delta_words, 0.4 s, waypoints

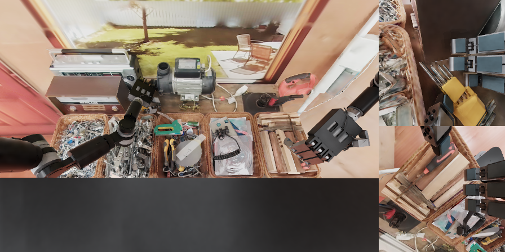R 480 663 247, 7 92 38, 99 -12 9, 60, tips -113 -58 135, -121 -126 136, -96 -146 136, -73 -166 129. L -238 826 536, -43 88 -23, -48 -1 88, 17, tips -110 68 130, -110 112 118, -67 107 120, -45 126 114. Base. Head 0 63. Camera 864, 1 89 45, 100 -1 0

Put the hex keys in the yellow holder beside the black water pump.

R right 0 tipaway 0 close 1t500499499i500500500m499499500r500500500 L left 1 down 3 away 1 tipaway 0 close 1t500500500i500500500m500500500 E500499
